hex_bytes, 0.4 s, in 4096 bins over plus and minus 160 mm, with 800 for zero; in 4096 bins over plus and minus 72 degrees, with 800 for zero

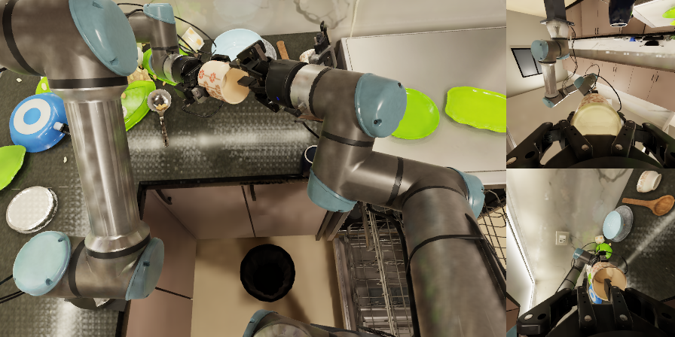R -57 464 444, -65 42 63, 30 91 -30, 36. L -111 533 487, 65 -42 -63, 69 0 72, 79. Camera 794, -6 89 45, 100 7 0

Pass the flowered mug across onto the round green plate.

80080080080080080098B8018058008008008008ED
